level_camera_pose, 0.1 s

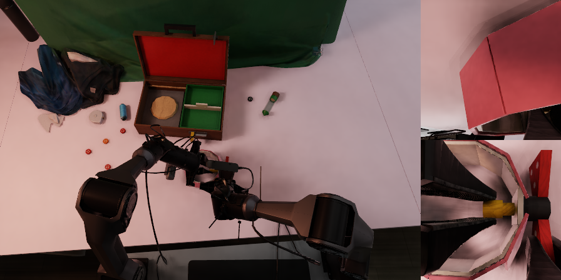R 26 879 251, 4 87 49, 99 3 -14, 9. L -25 873 296, 64 77 -1, 14 -10 99, 16. Camera 903, -2 91 42, 100 2 0
R507720313504587549599503486009 L494718324564577499514490599016

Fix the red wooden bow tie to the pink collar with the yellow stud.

R506720313504587550599503486000 L493718324564577499514490599000
